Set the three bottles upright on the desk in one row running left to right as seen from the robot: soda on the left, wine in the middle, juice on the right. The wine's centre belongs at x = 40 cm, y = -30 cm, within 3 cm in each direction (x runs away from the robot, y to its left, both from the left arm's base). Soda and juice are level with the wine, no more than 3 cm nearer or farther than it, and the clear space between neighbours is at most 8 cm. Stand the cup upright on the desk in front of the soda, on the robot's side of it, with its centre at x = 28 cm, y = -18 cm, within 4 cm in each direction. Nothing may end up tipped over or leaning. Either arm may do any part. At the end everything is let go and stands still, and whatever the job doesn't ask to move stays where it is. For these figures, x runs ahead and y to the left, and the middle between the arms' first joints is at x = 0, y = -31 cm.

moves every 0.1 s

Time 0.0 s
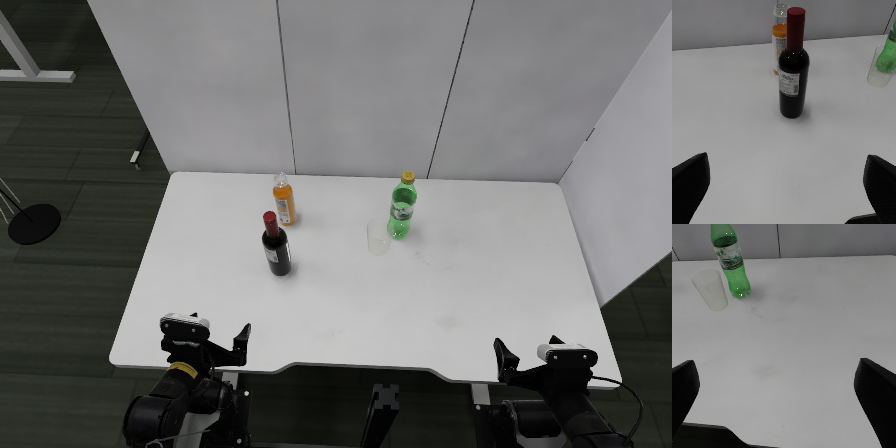C556 R583693319490547588599510506100 L444695330518552583598499479099

R495503514501496499500
R490505528501492498500
R488505534502490497500
R484505537503489497500
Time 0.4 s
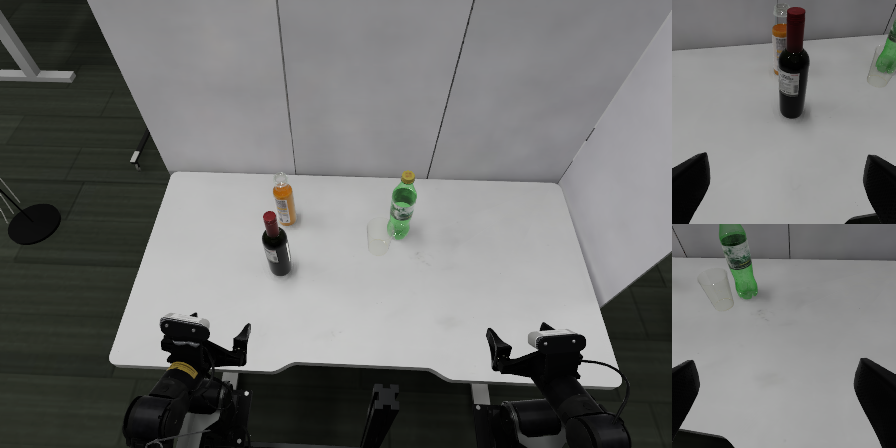C556 R581695326486547587599509511100 L444695330518552583598499479099

R483507538504490497500
R483508538503491497500
R482506539504492497500
R482505540504493497500
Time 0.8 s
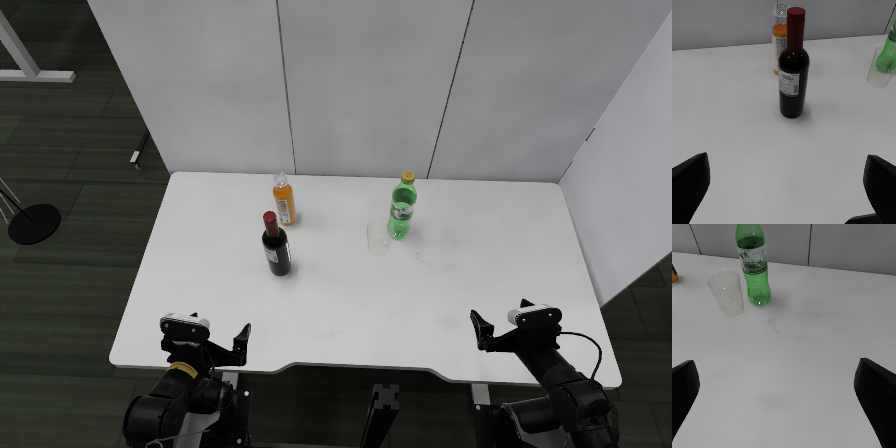C556 R576698339478545586597505522100 L444695330518552583598499479099

R483504538504494498500
R483503539504496498500
R483503540504497499500
R484503539504497499500
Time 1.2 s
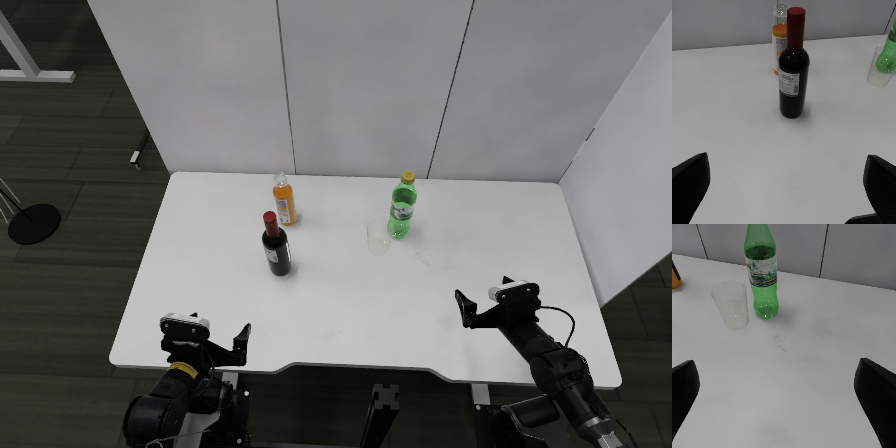C556 R570700352475544586596503527100 L444695330518552583598499479099

R483504539504497500500
R482505540504497500500
R482503539505497500500
R481501540505497500500
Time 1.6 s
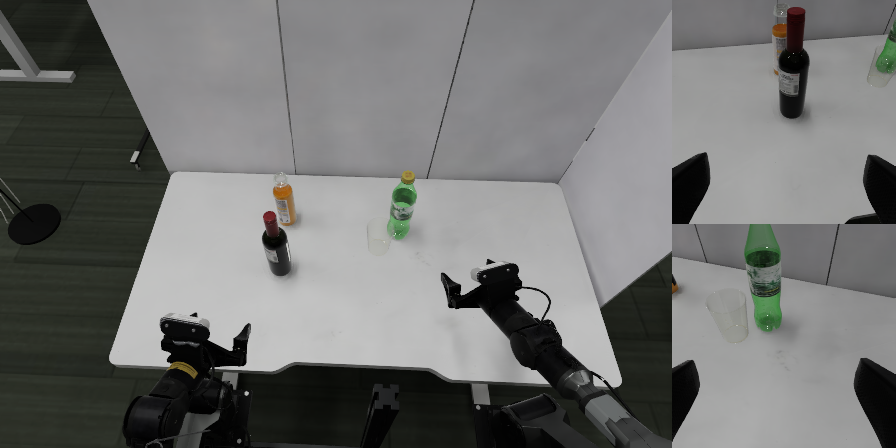C556 R566704364473543586596502529100 L444695330518552583598499479099

R480502541505497501500
R480503540505497501500
R480503540505497501500
R480503541504498501500
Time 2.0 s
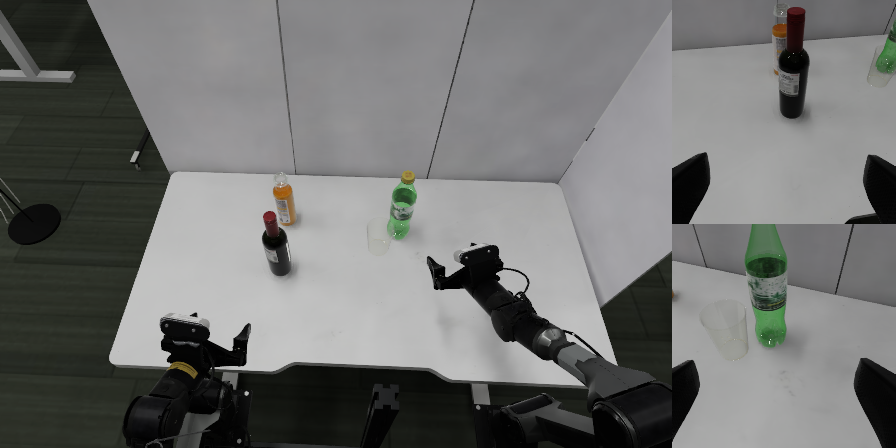C556 R560708376471542586595501531100 L444695330518552583598499479099

R480503539504498501500
R480505540504498500500
R481507539504498500500
R483507537504499500500
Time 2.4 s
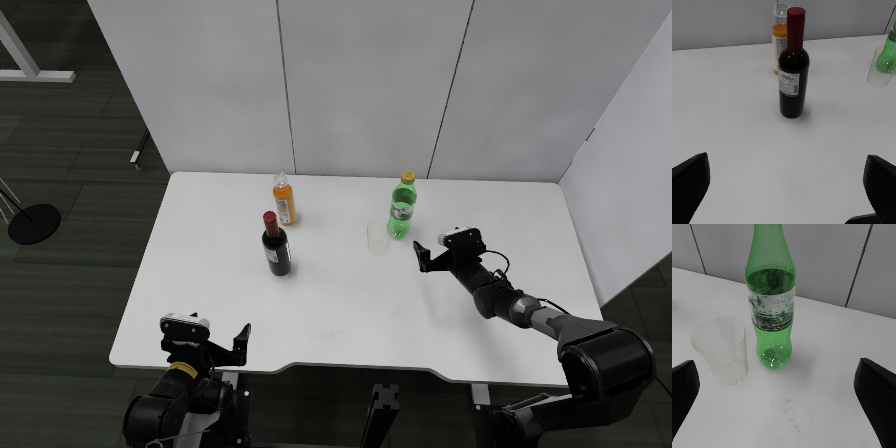C556 R555712389470540586594501533100 L444695330518552583598499479099

R488503526503499500500
R490502522
R490503520
R490503519
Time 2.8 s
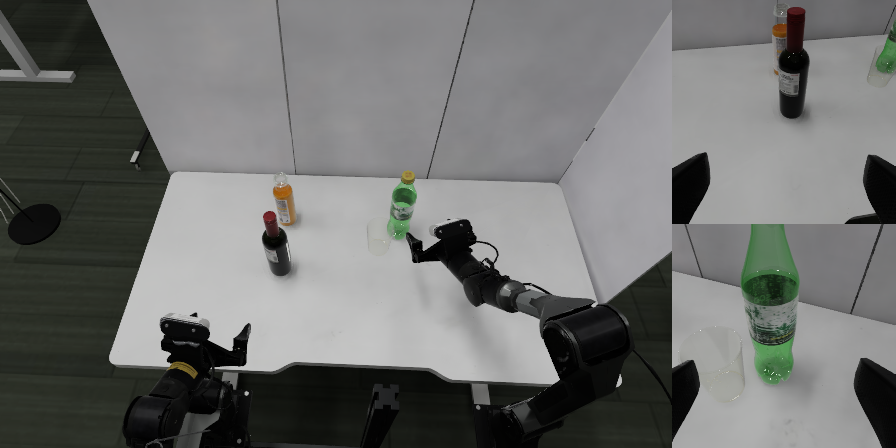C556 R552714396469539587594500533100 L444695330518552583598499479099

R491502517
R493501514
R494500513
R494500511503500501500
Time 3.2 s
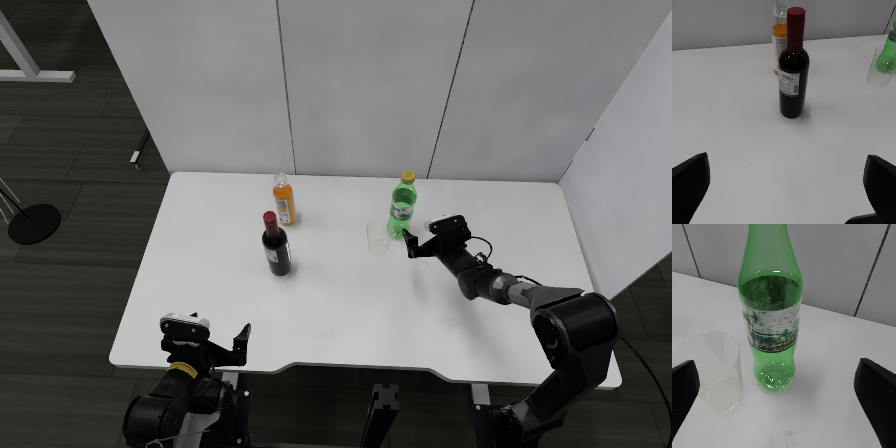C556 R551716400469539587594500533100 L444695330518552583598499479099

R494500511
R494499511
R494498510
R495498507
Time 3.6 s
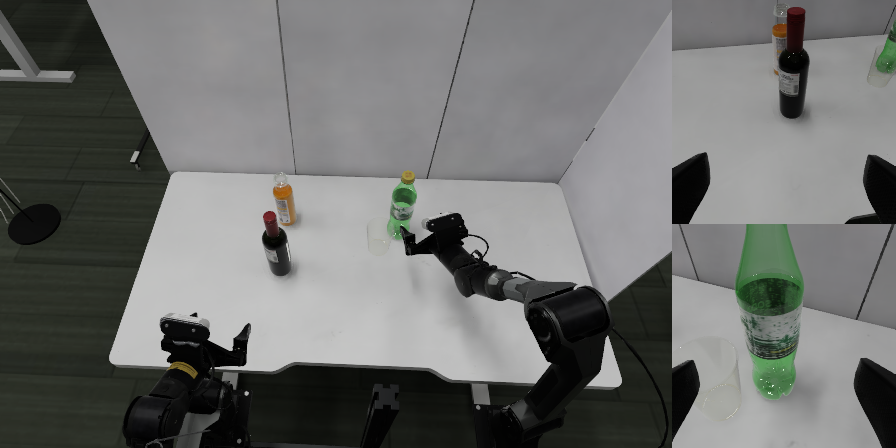C556 R550717402469539587594500533100 L444695330518552583598499479099

R496497505
R497497504
R497496503
R498496503
R497496503
R498497502
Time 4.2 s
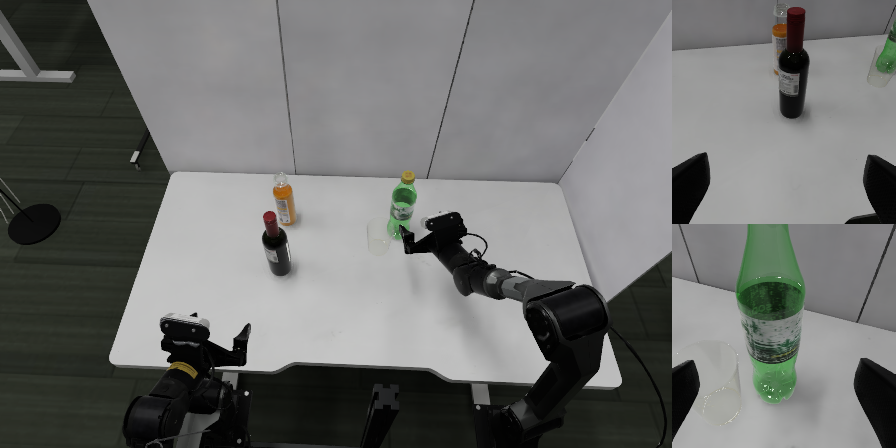C556 R549716403469538587594500533100 L444695330518552583598499479099

R499498501
R500499501
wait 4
R494505513
R488510526500499500500
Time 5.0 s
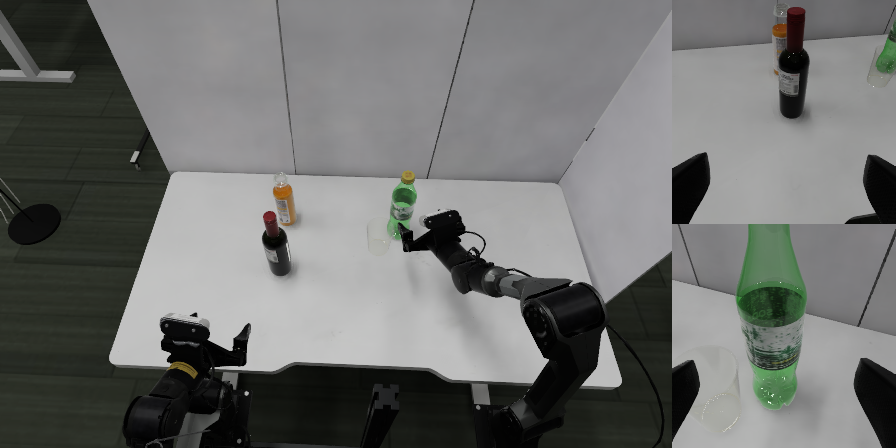C556 R548717406469537588594500533100 L444695330518552583598499479099

R488509525
R487510527
R486511530
R487510525
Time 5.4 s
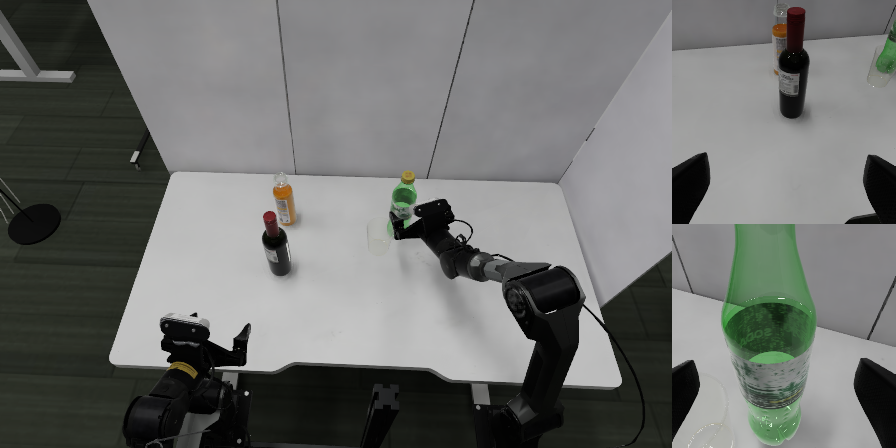C556 R544720416469536588594500534100 L444695330518552583598499479099

R489510521
R490510520
R492509518
R493508515
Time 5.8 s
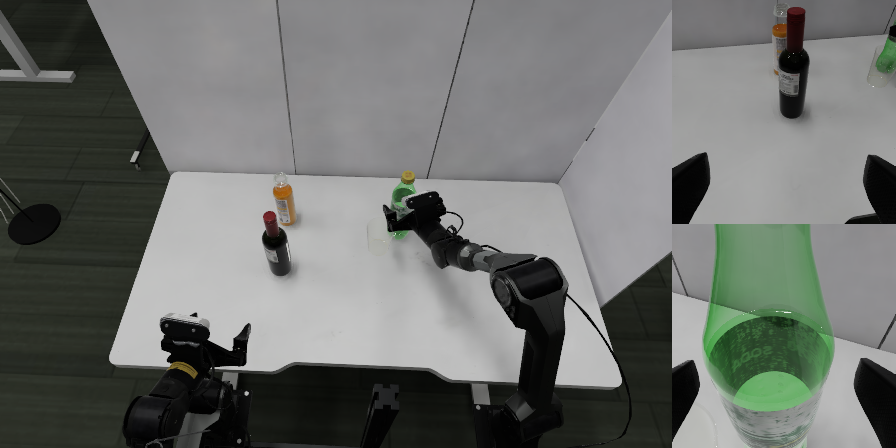C556 R541722422468536588594500534100 L444695330518552583598499479099

R496506508499499499460
R498504503499499499460
R499502500499499500460
R499501499499499500475
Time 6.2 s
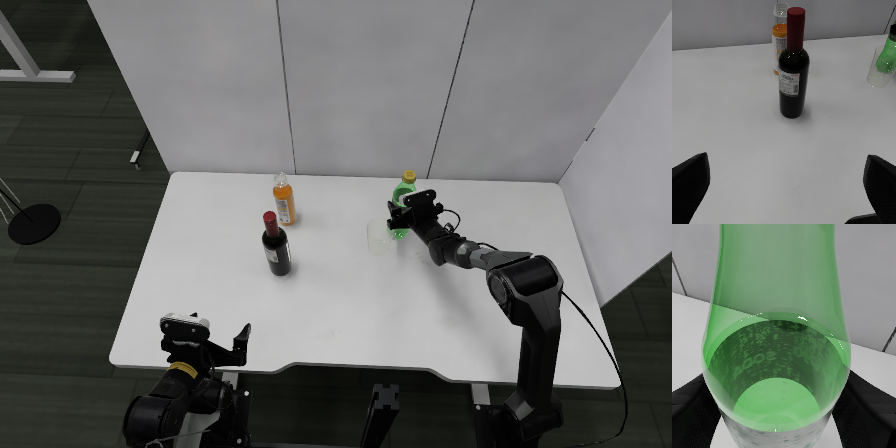C556 R540723424468536588594499535061 L444695330518552583598499479099

R501502499499500499481
R501502499498500500481
R501501500498500500481
R501492500499501500490
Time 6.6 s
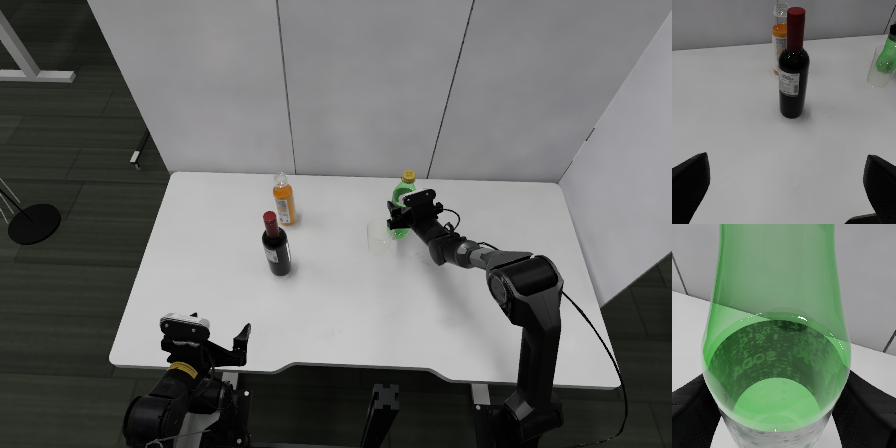C556 R540723425468537587594499535061 L444695330518552583598499479099

R501483500501500501490
R501473499
R501462499
R500464501503500501490
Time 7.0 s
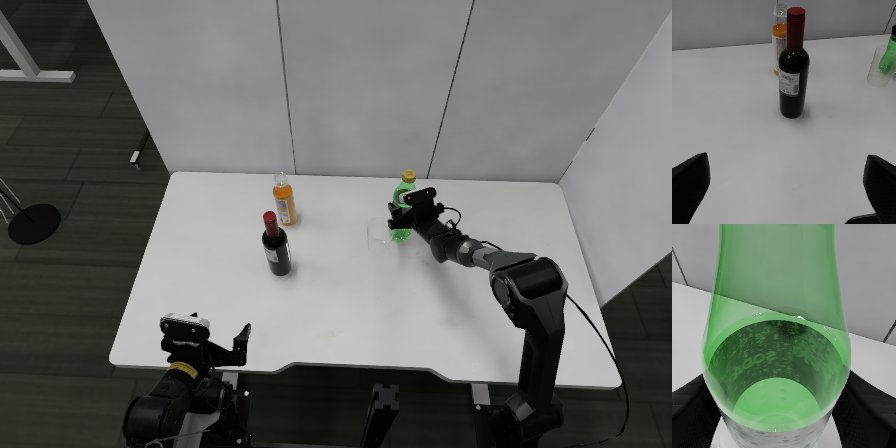C556 R540723423468542585594500535061 L444695330518552583598499479099

R499465504506500502490
R498465507509500503490
R498464507510500503490
R498464507510500503490
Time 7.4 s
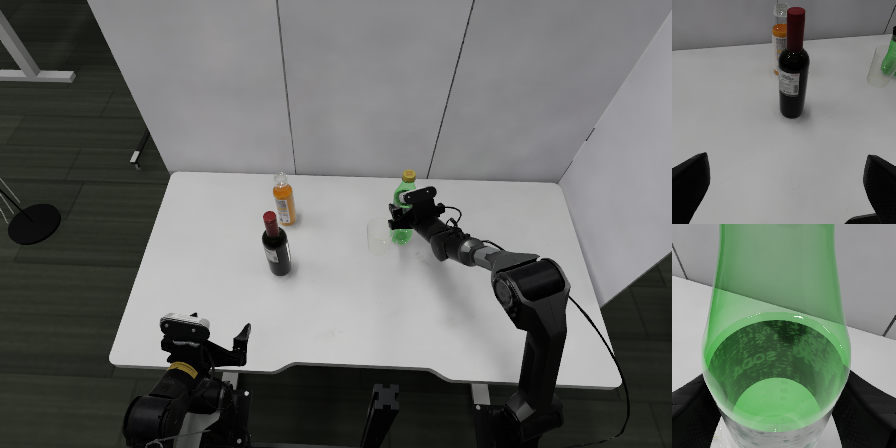C556 R541723422469545584594501535061 L444695330518552583598499479099

R498465507510500503490
R498468507509500503490
R499475506508500502490
R499485504505500501490
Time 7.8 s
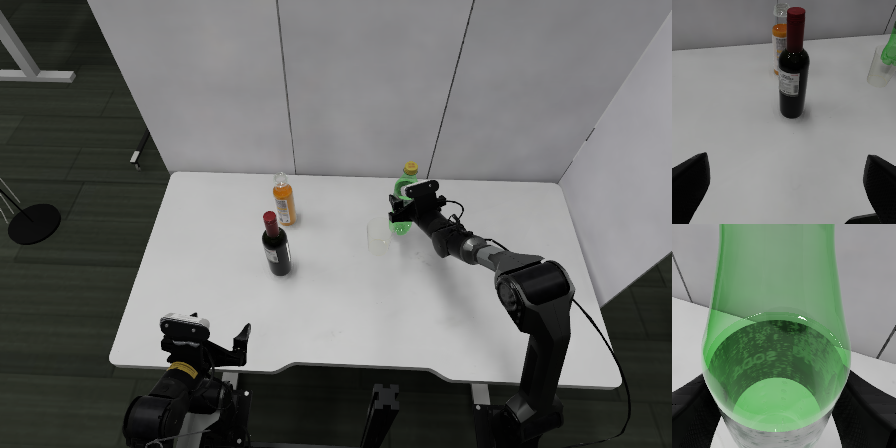C556 R540716424468538587594500535061 L444695330518552583598499479099

R499495501
hold
hold
hold
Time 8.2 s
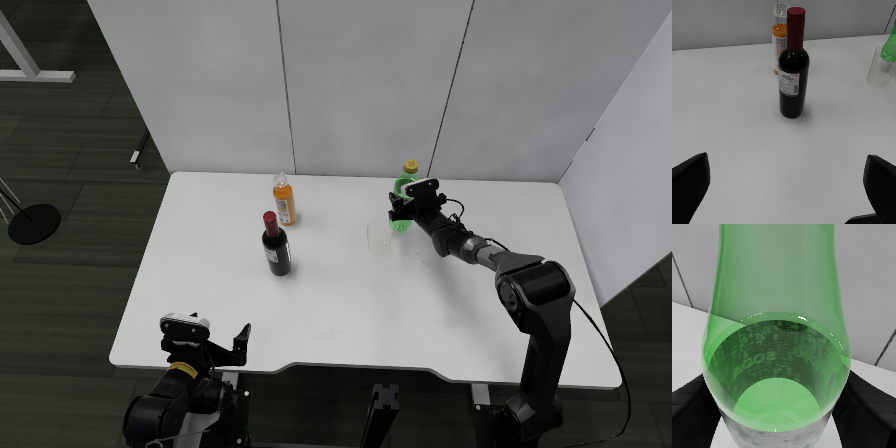C556 R540714424467537587594499535061 L444695330518552583598499479099

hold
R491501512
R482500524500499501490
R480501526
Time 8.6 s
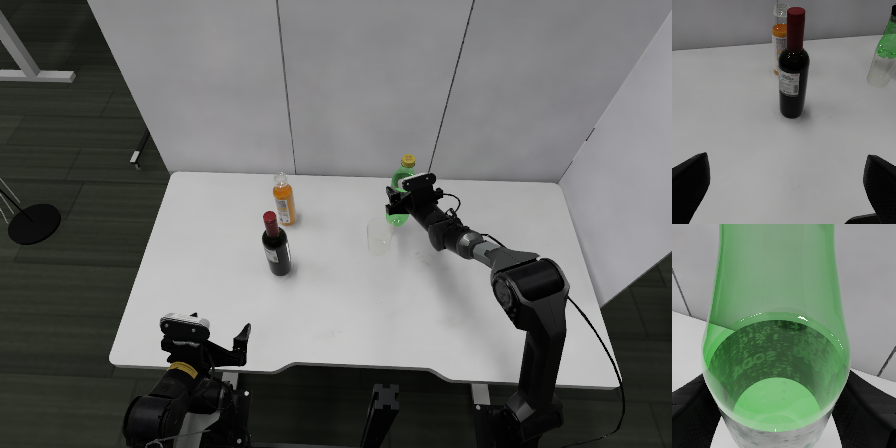C556 R538711430467533588594500535061 L444695330518552583598499479099

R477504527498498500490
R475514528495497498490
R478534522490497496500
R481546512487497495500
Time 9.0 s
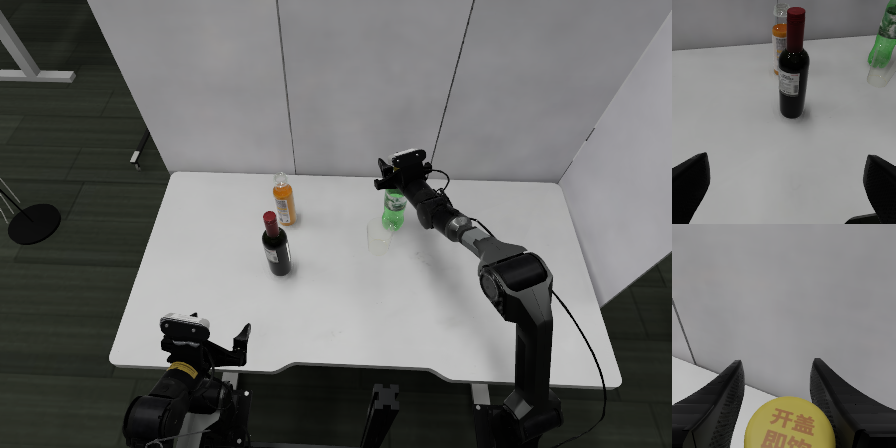C556 R531701441465524590593500537041 L444695330518552583598499479099

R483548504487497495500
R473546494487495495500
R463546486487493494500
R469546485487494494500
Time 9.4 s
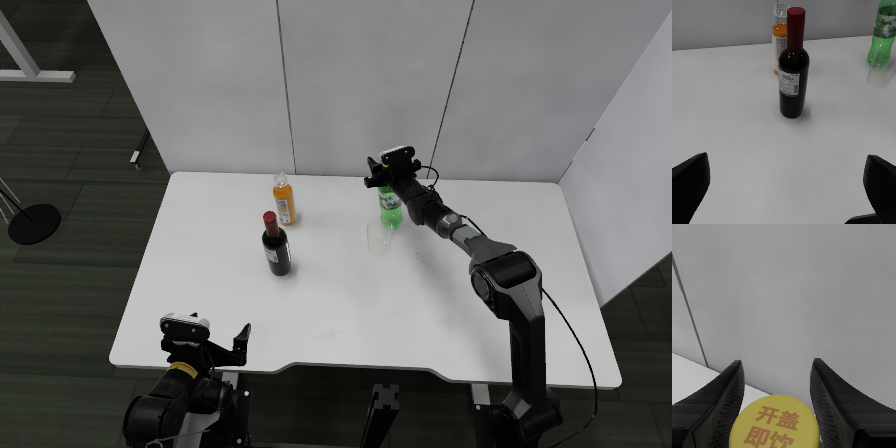C556 R524701442462524589592500540041 L444695330518552583598499479099

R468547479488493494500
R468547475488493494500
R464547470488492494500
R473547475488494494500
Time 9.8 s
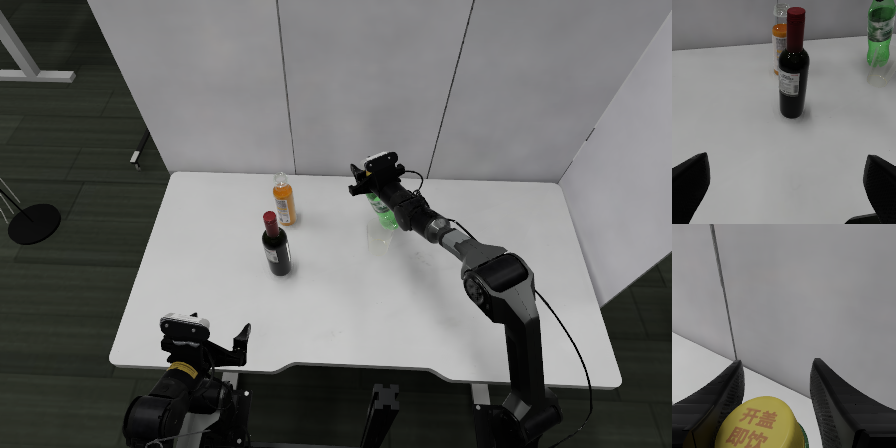C556 R512702436454525585588498547042 L444695330518552583598499479099

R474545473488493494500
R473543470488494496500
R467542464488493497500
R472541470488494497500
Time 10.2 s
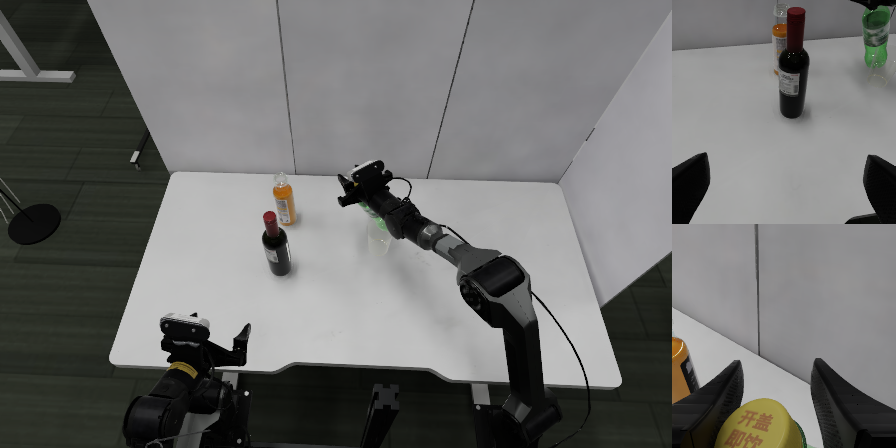C556 R504703430449526582584495554043 L444695330518552583598499479099

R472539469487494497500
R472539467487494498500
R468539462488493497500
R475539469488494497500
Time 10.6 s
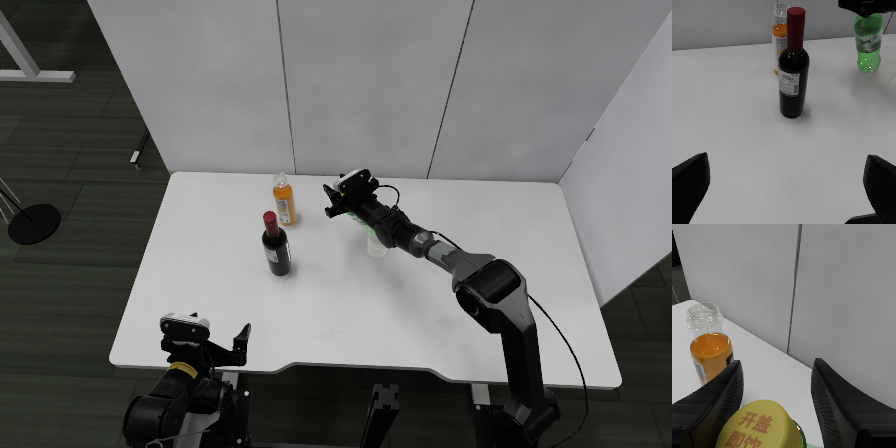C556 R495703422443526578580495560043 L444695330518552583598499479099

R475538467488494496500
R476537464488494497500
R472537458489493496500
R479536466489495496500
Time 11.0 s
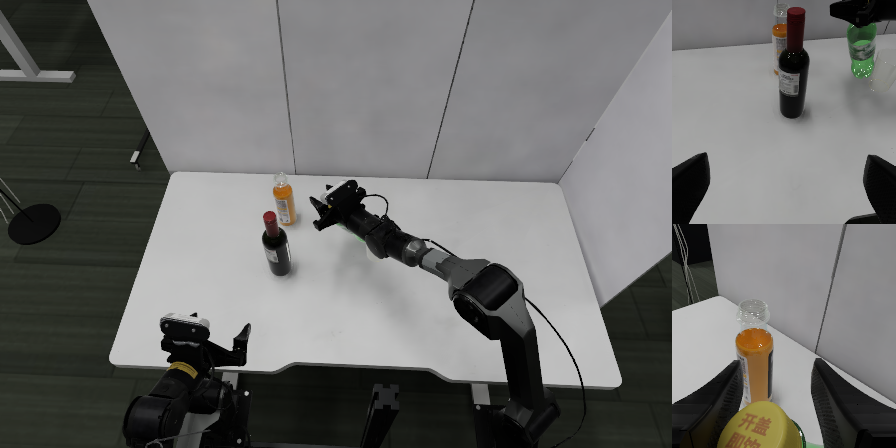C556 R486704413438527574575495565043 L444695330518552583598499479099

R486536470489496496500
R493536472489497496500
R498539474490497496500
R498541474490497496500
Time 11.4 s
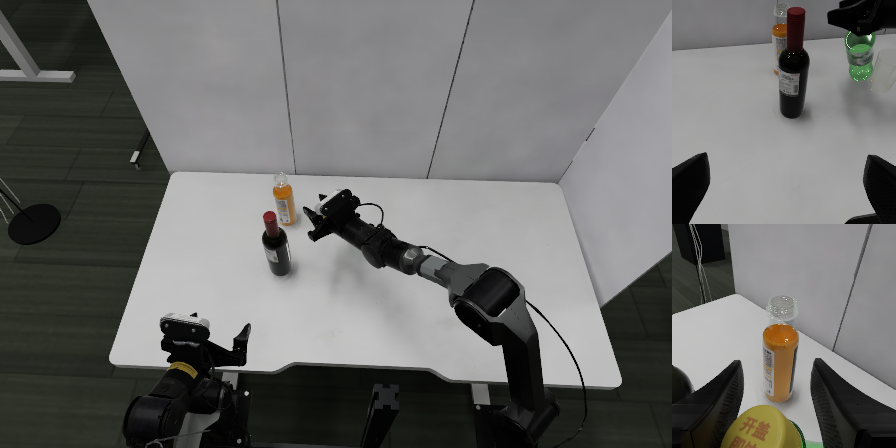C556 R484704408435527571573496568042 L444695330518552583598499479099

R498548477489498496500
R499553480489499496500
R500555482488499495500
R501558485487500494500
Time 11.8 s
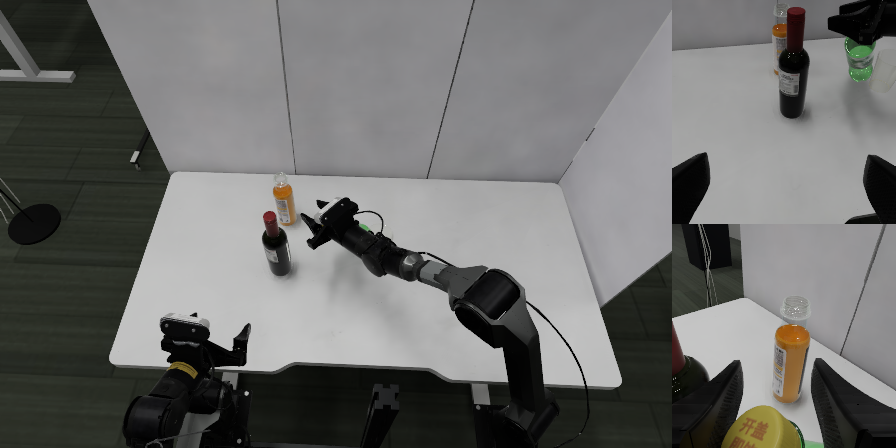C556 R482705404433523570571494570043 L444695330518552583598499479099

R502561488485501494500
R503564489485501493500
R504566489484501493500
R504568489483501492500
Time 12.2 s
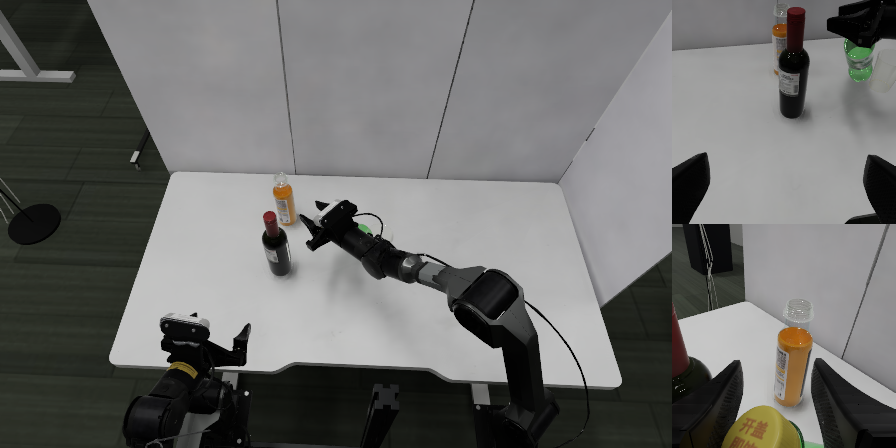C556 R482705403432521570571494570043 L444695330518552583598499479099

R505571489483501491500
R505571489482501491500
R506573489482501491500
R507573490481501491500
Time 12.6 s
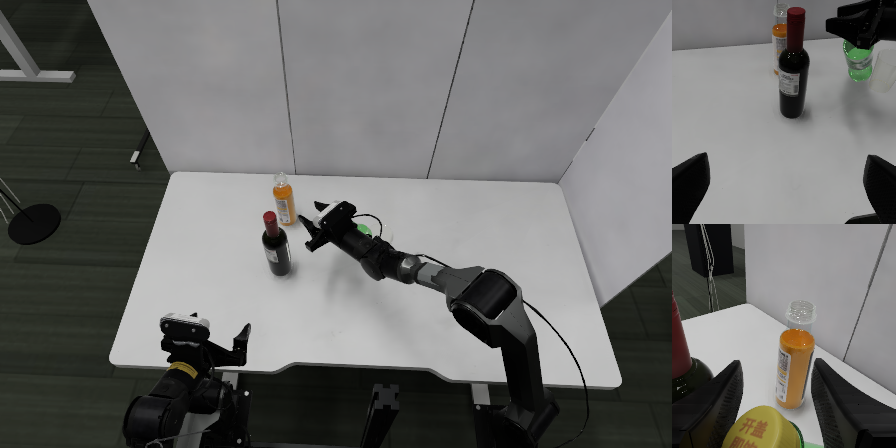C556 R481705403432520570571493570043 L444695330518552583598499479099

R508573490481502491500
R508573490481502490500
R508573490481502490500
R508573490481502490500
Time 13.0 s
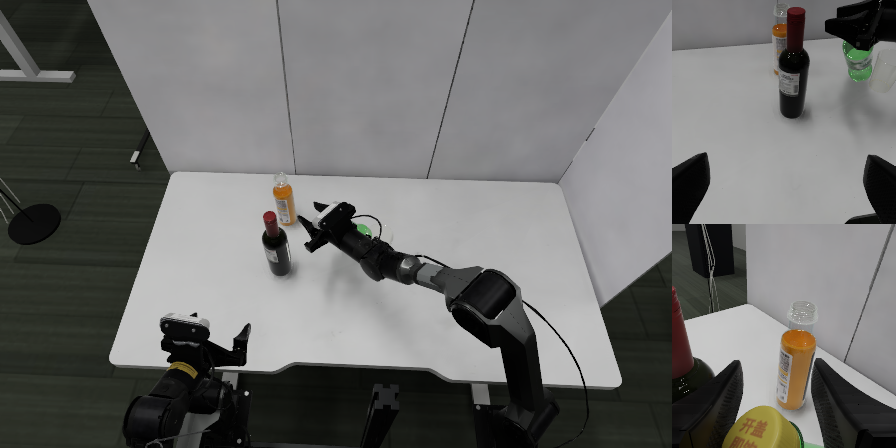C556 R481705403431519570570493571043 L444695330518552583598499479099

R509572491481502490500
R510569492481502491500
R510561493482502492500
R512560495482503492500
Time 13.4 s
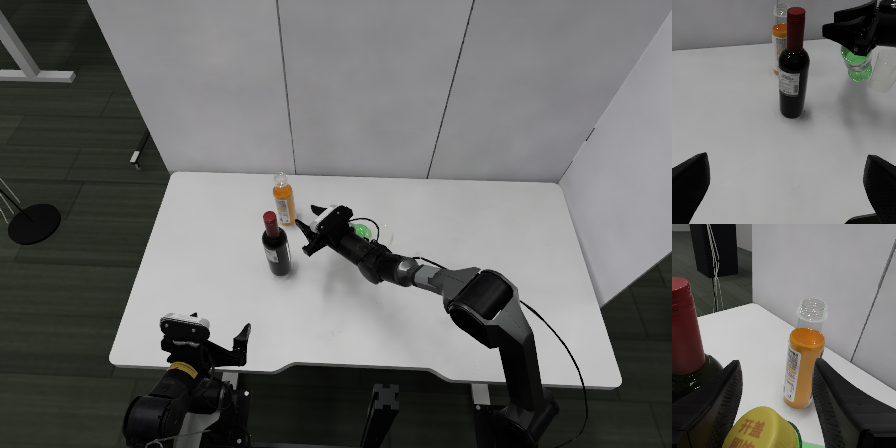C556 R479706401430519569569493572044 L444695330518552583598499479099

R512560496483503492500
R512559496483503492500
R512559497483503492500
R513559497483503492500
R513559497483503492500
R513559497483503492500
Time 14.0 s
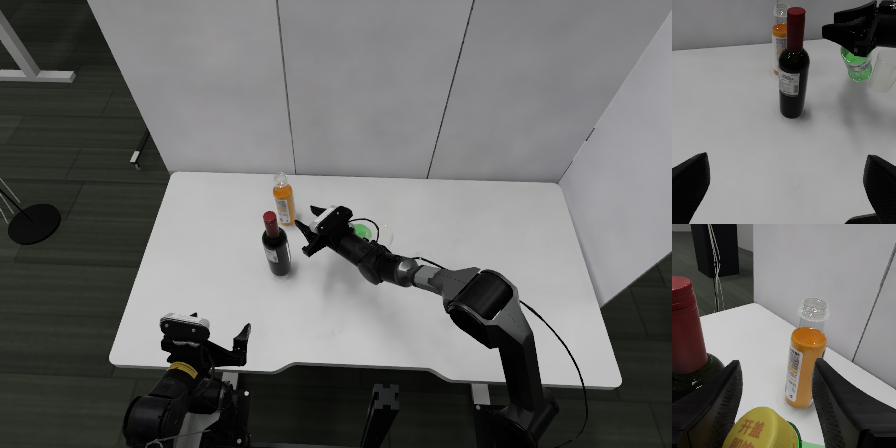C556 R479707401430519569569493572044 L444695330518552583598499479099

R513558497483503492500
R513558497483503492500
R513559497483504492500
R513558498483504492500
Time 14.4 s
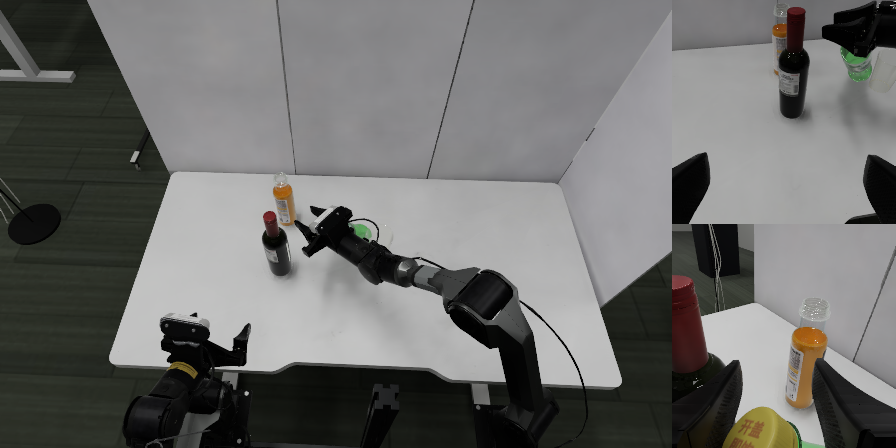C556 R479707401430519569569493572044 L444695330518552583598499479099

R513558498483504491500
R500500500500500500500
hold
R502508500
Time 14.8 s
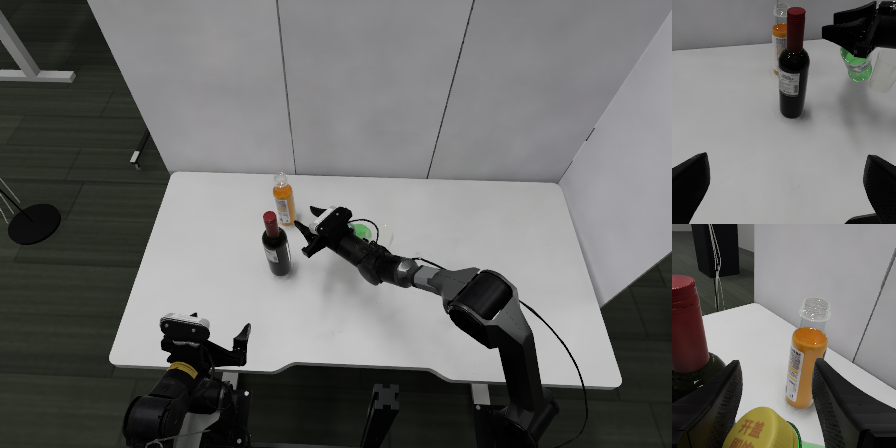C556 R479707401430519569569493572044 L444695330518552583598499479099

R502510500497500498500
R502510500497500498500
R504508502497501498500
R506506504497502499500
R511503508497503499500
R515500512496504499500
R521497517496506499494
R525495521496506499494
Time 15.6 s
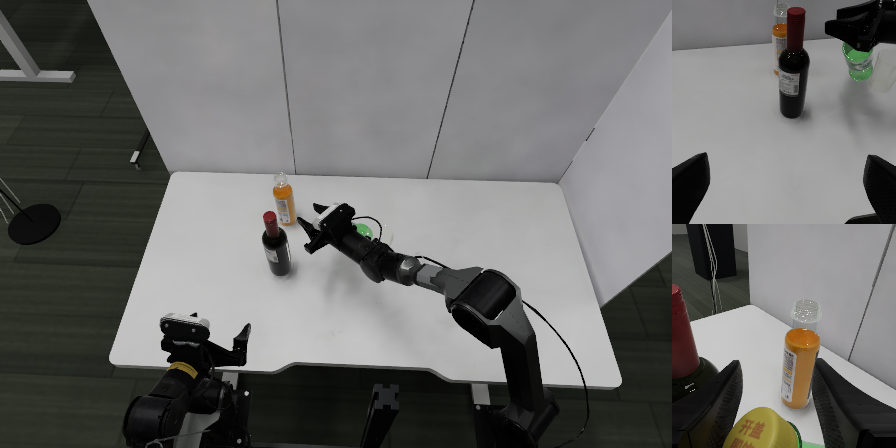C556 R481705403431519570571496570043 L444695330518552583598499479099

R528494524497507499493
R529494526497507498504
R529496526498507497490
R530497526499507497494
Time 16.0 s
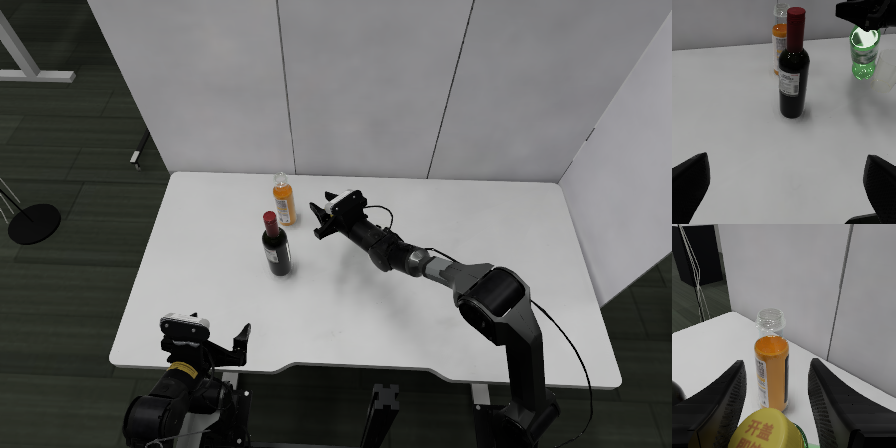C556 R488701409436518575576501565038 L444695330518552583598499479099

R530499525499507496495
R530501525498507496500
R531503525498507495495
R531504525499507495500
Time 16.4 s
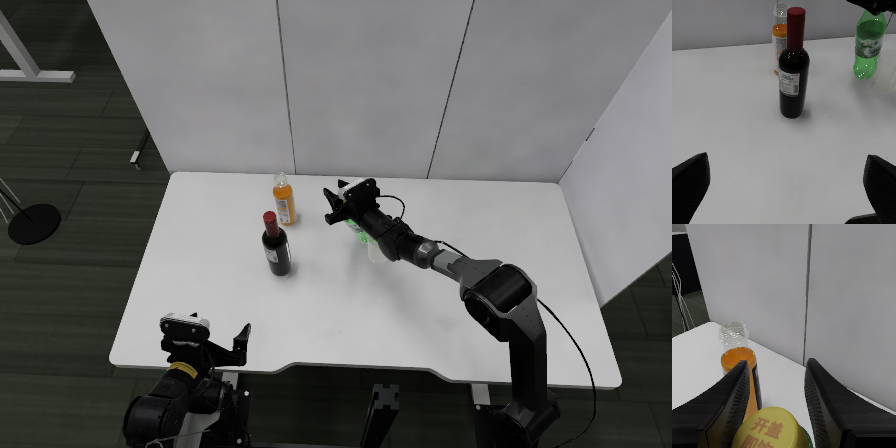C556 R497698417442517579581504559034 L444695330518552583598499479099

R530506523499506494500
R527508521499505493500
R519509514499503493500
R515510511500502493500
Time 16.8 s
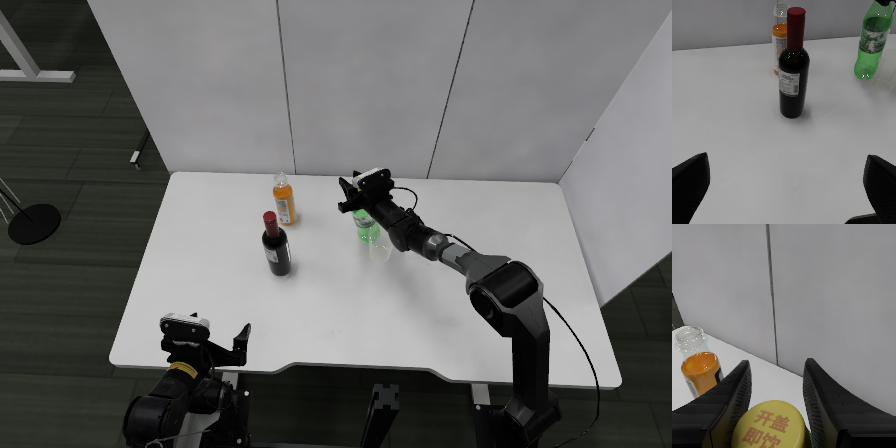C556 R505698423447518583585505553032 L444695330518552583598499479099

R512510508500502493500
R510510508500501493500
R507510506500500493500
R506509505500500493500
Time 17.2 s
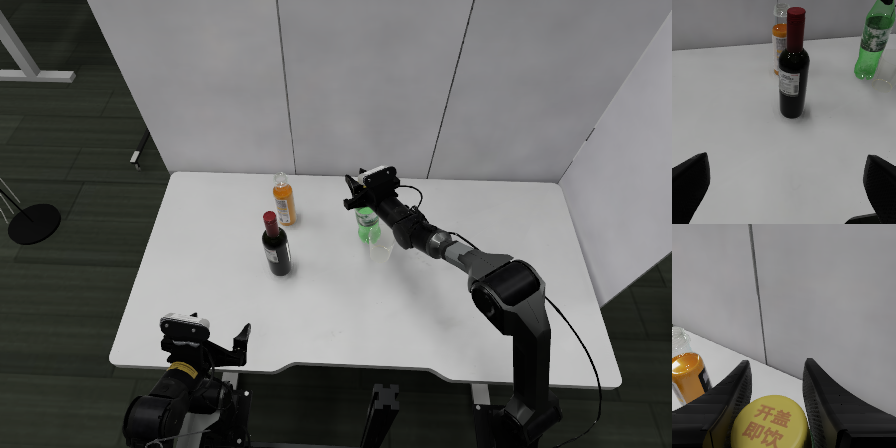C556 R509699425450519584586505550032 L444695330518552583598499479099

R505509504500500493500
R505508505501500494500
R502507503501499494500
R502506504501499494500
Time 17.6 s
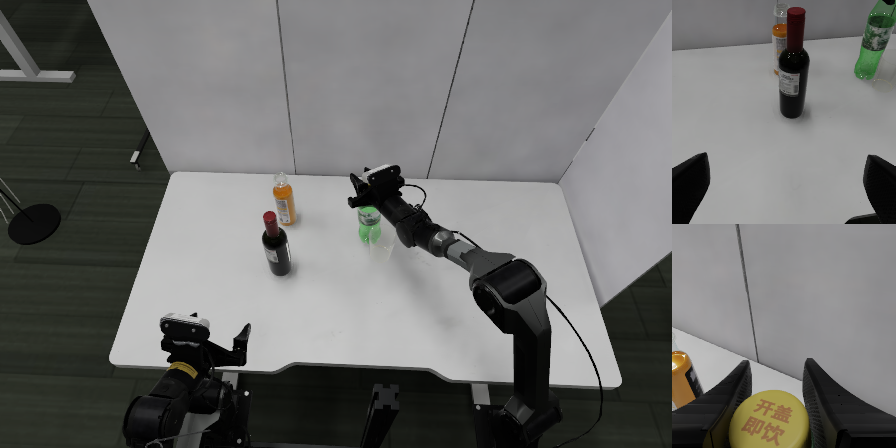C556 R512700427452520585588505548032 L444695330518552583598499479099

R503506504501499494500
R501505503501499494500
R499504501501499494500
R496503500502498494500
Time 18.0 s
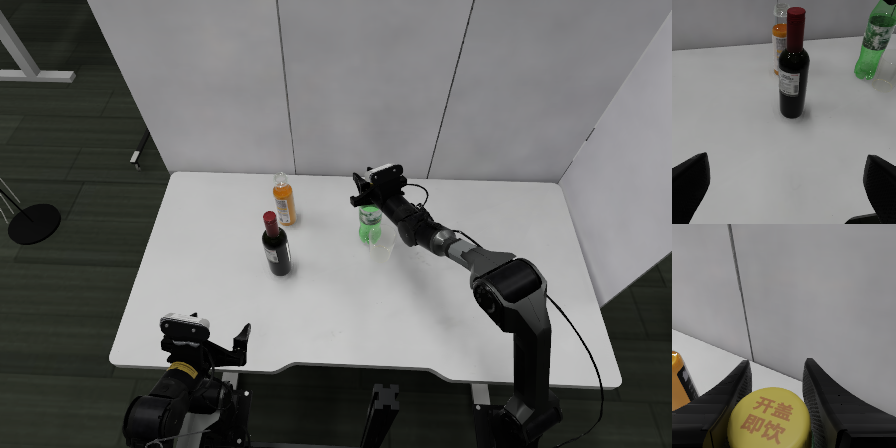C556 R513700428453521586588505547032 L444695330518552583598499479099

R496503499502498494500
R495503499502498494500
R496503499502498494500
R496502499501498495500
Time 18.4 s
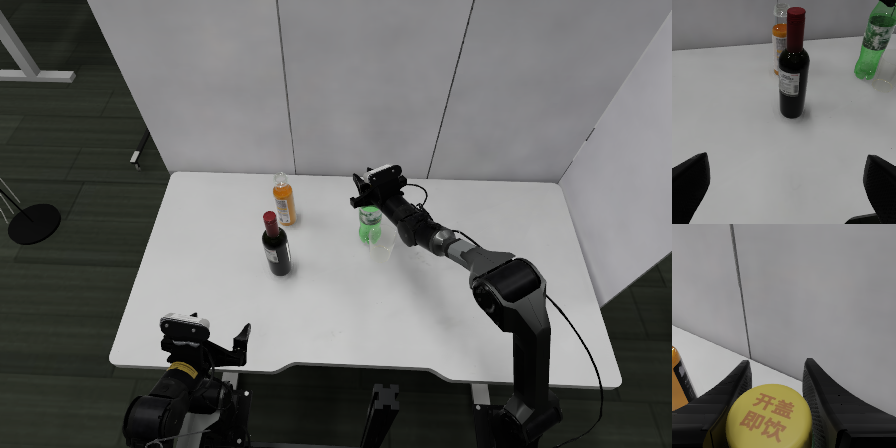C556 R513701428453521586588502548032 L444695330518552583598499479099

R496500499501498497500
R497500499
R498500499
hold
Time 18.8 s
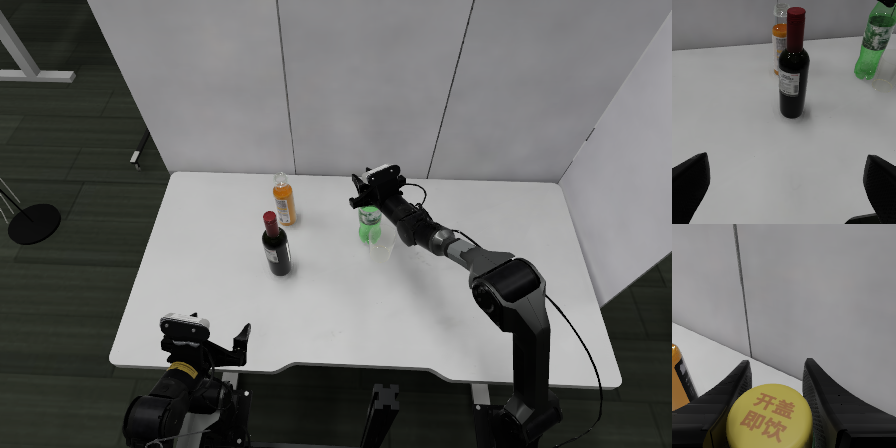C556 R513701428453522585587501548032 L444695330518552583598499479099

hold
hold
hold
hold
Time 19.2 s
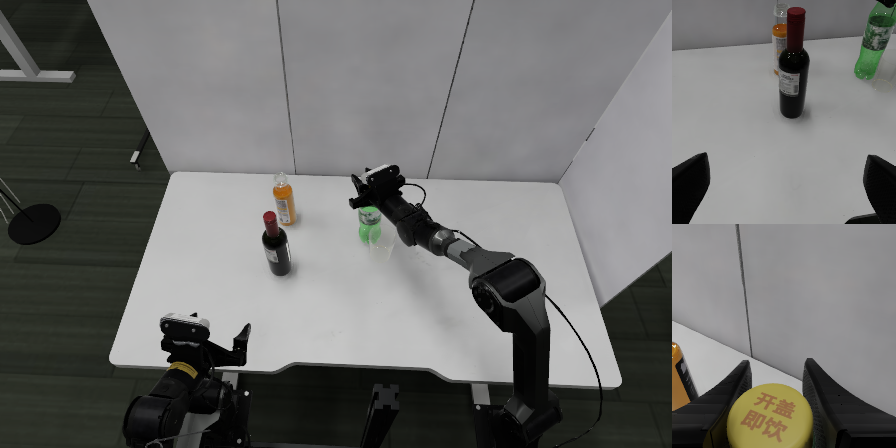C556 R512701428452522585587500549032 L444695330518552583598499479099

R503500499
R506500498500501501500
R509500497
R512500496499502501500
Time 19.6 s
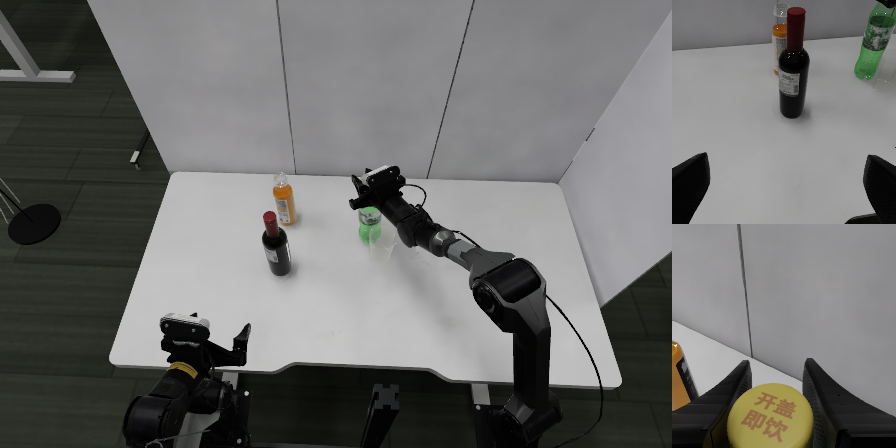C556 R513701427452521585587499549032 L444695330518552583598499479099

R513501497
R511500498
R509500499499502501530
R507500499499502500530
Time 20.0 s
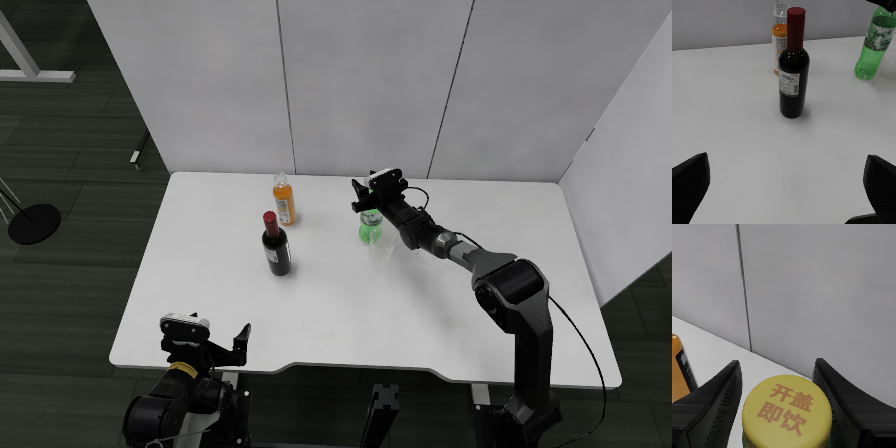C556 R514703426453524585587499549052 L444695330518552583598499479099

R506496500501502501517
R506489502502502502500
R506486503503502503500
R504486503503501503500
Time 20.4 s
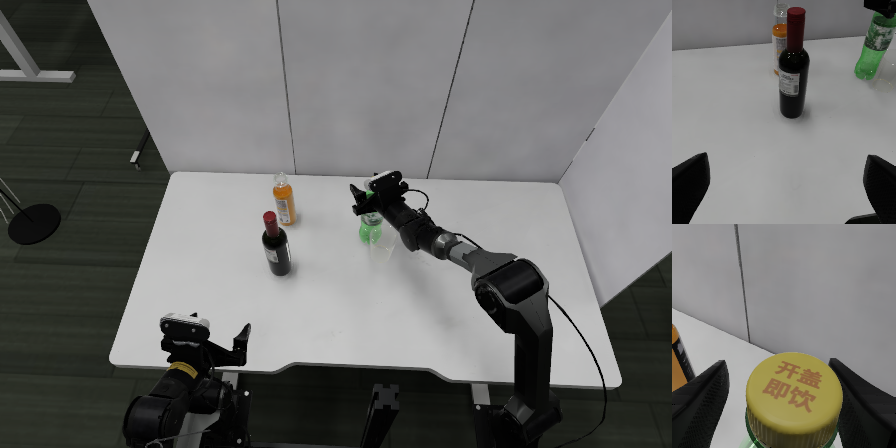C556 R515705425453526585587499549061 L444695330518552583598499479099

R503486502503501503500
R505488496502501502538
R507492490502500502538
R508503485500500500523
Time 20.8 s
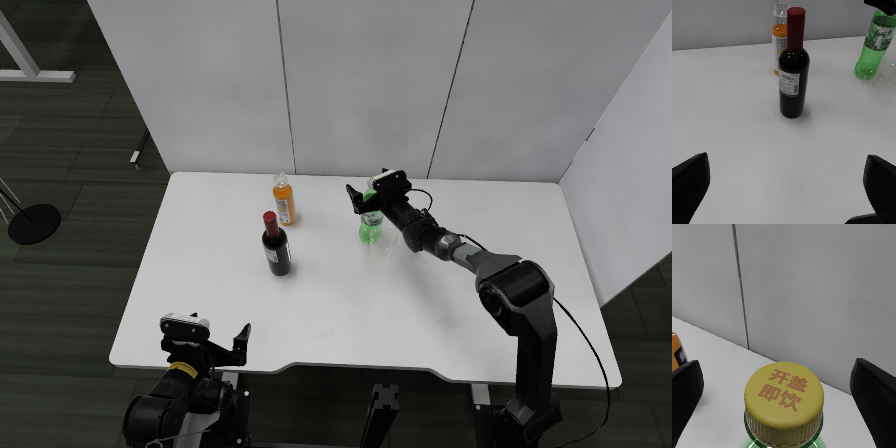C556 R516702424454523585588500548096 L444695330518552583598499479099

R509511482498500499505
R508521484495499497500
R506524487494499496500
R503521491495499497500
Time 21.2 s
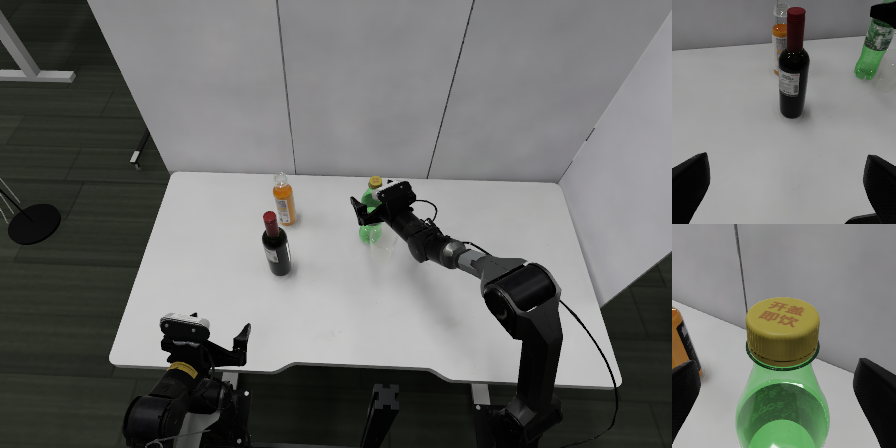C556 R519708419454528584588500548098 L444695330518552583598499479099

R502519494496499497500
R501518496496499497500
R500518497496499497500
R500519497496499497500
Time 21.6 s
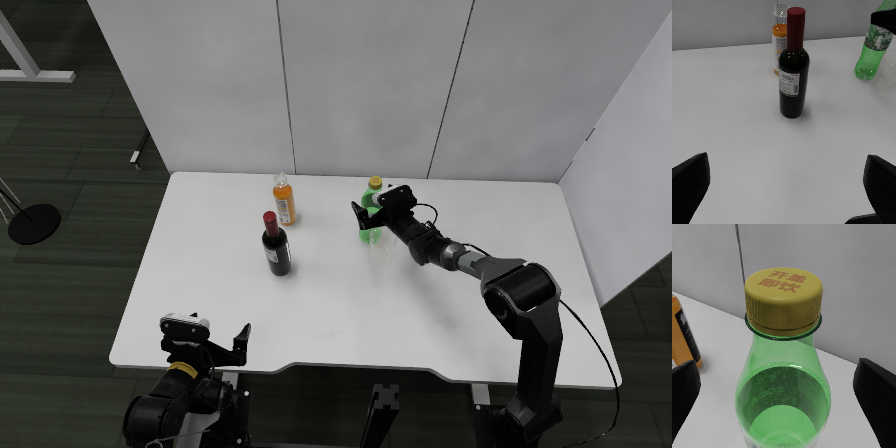C556 R520711418454530584588500548098 L444695330518552583598499479099

R500521497495499497500
R500518498496499497500
R500518498496499497500
R500518498496499497500
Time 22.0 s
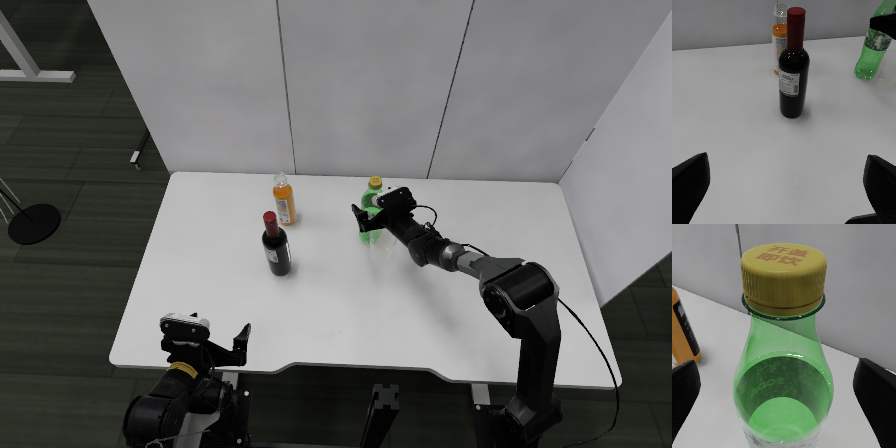C556 R520713418455532583588500548098 L444695330518552583598499479099

R500520498495499496500
R500519498496499496500
R500516499496499497500
R499513499497499498500
